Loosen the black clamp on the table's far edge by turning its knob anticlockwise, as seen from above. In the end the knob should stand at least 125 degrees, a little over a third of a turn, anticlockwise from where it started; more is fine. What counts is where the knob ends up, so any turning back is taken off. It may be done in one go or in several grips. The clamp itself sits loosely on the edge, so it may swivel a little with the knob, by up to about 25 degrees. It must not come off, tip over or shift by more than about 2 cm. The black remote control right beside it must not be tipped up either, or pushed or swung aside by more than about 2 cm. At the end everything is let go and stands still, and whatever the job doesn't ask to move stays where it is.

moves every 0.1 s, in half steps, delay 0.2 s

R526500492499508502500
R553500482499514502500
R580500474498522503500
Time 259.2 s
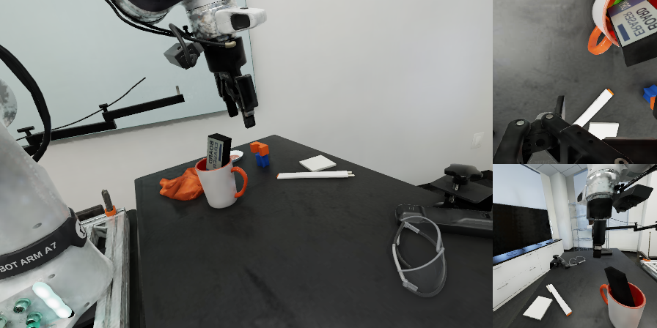C526 R492541375506599512459491591088e398422313

R601500470498526503500
R611502469495528504500
R588504477495522504500
R588506477495522504500
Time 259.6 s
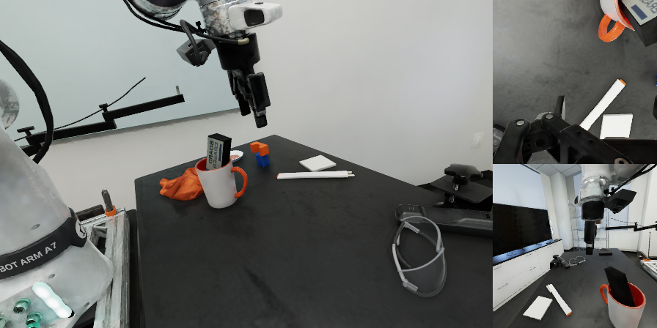C526 R501541371506599512468491594088e402422315

R589506476495524504500
R598504470495526504500
R580502474495520504500
R584504472494520505500
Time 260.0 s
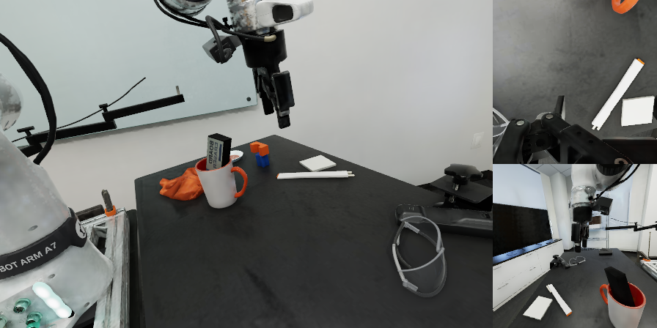C526 R514542367506599510480491598088e412422320

R587506472494522505500
R597506469493526507500
R577504472494520505500
R580508472493522507500
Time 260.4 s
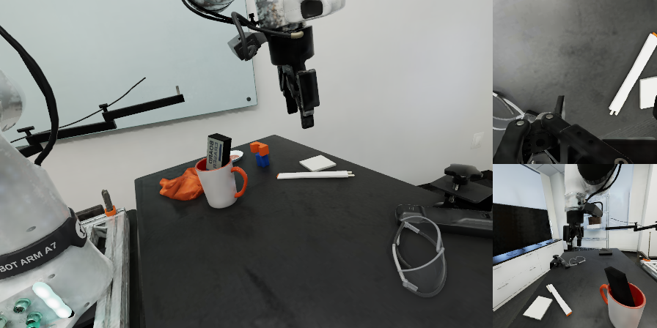C526 R524542364506599509489491599088e419422322

R584508469493524507500
R595508468493526507500
R577506472494520505500
R581510470494520505500
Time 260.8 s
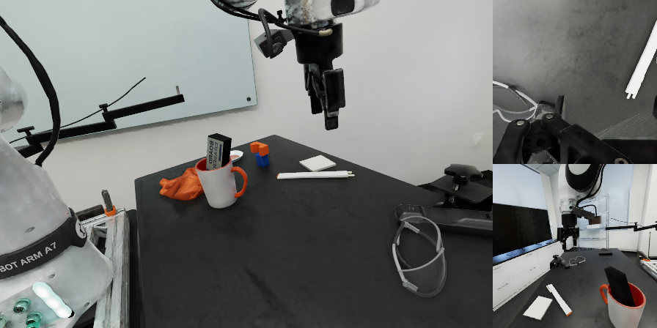C526 R534544361506600508500492600088e428424325

R584514469493522507500
R593514467494526508500
R576510474495522506500
R582514473495522506500
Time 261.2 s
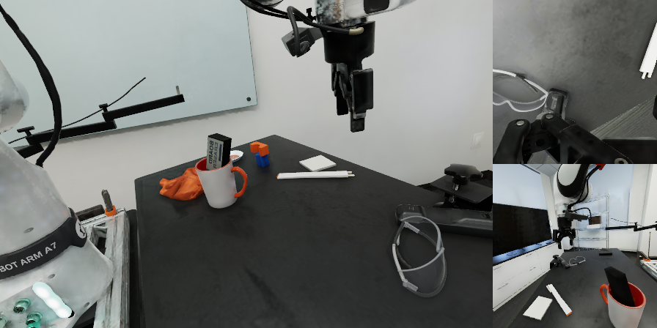C526 R546545356505600506511494599088e438428328

R583518474495524506500
R593518471495526506500
R575514478495522506500
R581518477497522508500
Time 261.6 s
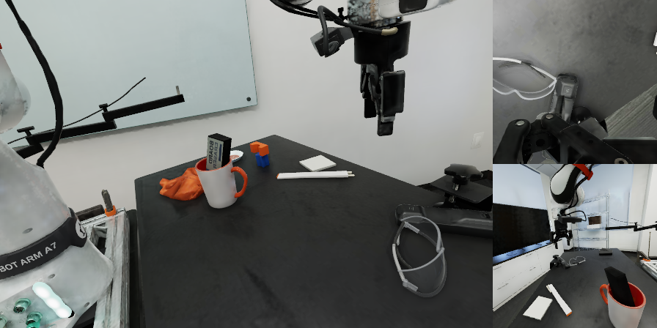C526 R557548352505600504522495598088e447432330

R584520477497524508500
R589522476497526508500
R576518481498522506500
R571520484500520507500
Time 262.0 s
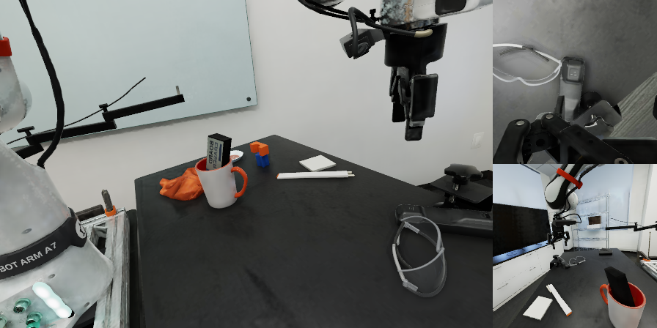C526 R568551348503600501532498595088e455438332

R560516489501518506500
R554514490501518506500
R549510491501516506500
R542508493501514506500
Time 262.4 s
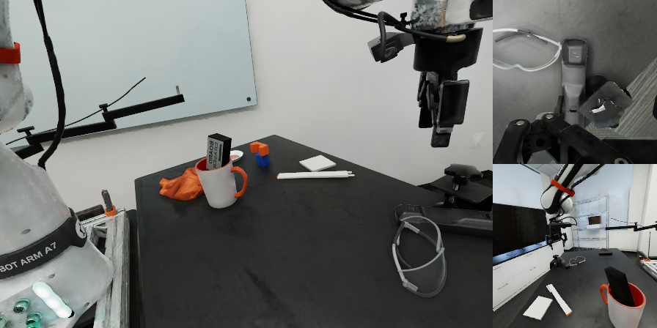C526 R575554346502600500538499592088e462444333

R535506496501512506500
R530504497500510503500
R527504497500510503500
R525504496502510504500
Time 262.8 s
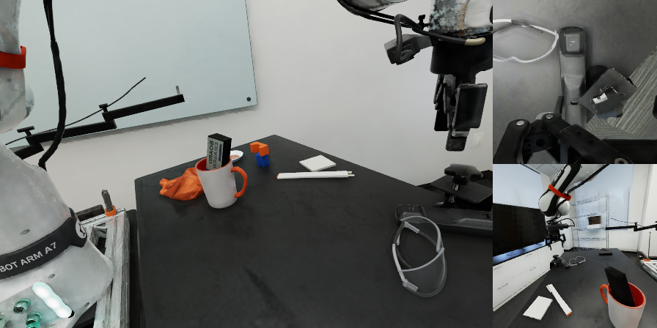C526 R580555344501600499543500590088e466448333

R524502495502510504500
R518500496502508504500
R514500498502506504500
R507498500502504504500
